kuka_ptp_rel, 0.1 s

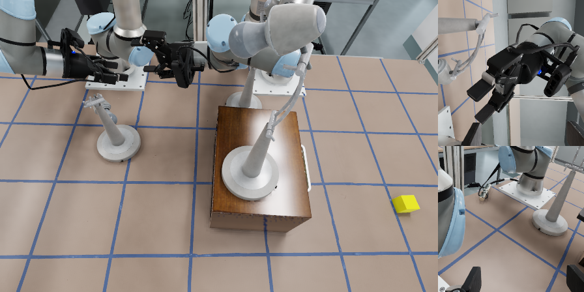R joints 58 -99 121 -55 -66 -179, 259 -245 239, -41 76 -50, 80 57 21, 88. L joints -113 -102 -99 -191 -19 121, 285 -174 326, -12 -98 -17, -1 -17 99, 87. Camera 869 26 825, -50 6 -87, 1 100 7

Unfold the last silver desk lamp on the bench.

R: PTP_REL {A1 -1.11, A2 0.04, A3 0.01, A4 0.19, A5 -0.38, A6 -0.89}
R: GRIP(87.8)
L: PTP_REL {A1 -0.81, A2 -0.06, A3 0.50, A4 -1.10, A5 -2.31, A6 1.52}
L: GRIP(88.2)
